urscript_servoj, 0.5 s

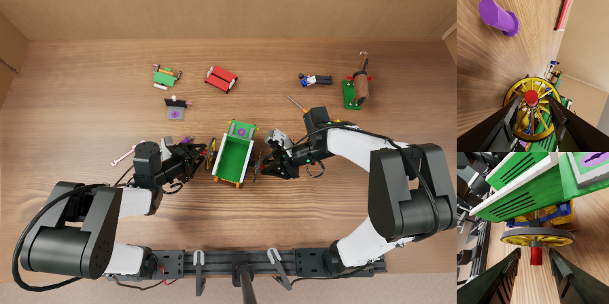R joints 8 106 52 -38 -54 -56, 260 -83 64, -12 80 -59, 84 -24 -50, 45. L joints -8 97 17 46 39 -83, 306 102 63, 56 -71 -43, 47 -16 87, 46. Camera 59 26 791, 32 0 -95, -2 -100 0
servoj([0.1311, 1.8579, 0.9056, -0.6667, -0.9425, -0.9733]) # right
rq_move(130) # right
servoj([-0.1473, 1.6908, 0.2945, 0.7970, 0.6795, -1.4438]) # left
rq_move(128) # left

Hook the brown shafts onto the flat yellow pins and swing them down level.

servoj([0.0865, 1.8496, 0.9349, -0.7570, -0.9365, -1.0383]) # right
rq_move(128) # right
servoj([-0.0958, 1.6062, 0.2716, 0.7034, 0.7079, -1.4124]) # left
rq_move(127) # left
